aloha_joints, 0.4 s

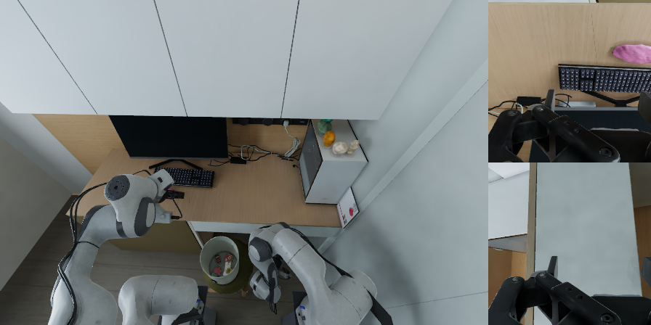R joints 40 93 14 -106 -99 52 120, 358 -224 -137, 80 -50 33, 39 3 -92, 87. L joints 2 -63 8 -160 3 125 6, 350 353 387, 47 -1 -88, 3 100 0, 87. Camera -79 2 1111, 66 5 -75, 5 -100 -2
[0.026, -1.092, 0.138, -2.790, 0.047, 2.190, 0.110, 1.00, 0.692, 1.626, 0.236, -1.850, -1.723, 0.913, 2.092, 1.00]

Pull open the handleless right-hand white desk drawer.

[0.026, -1.092, 0.138, -2.790, 0.047, 2.190, 0.110, 1.00, 0.753, 1.735, 0.192, -1.706, -1.677, 0.872, 2.107, 1.00]
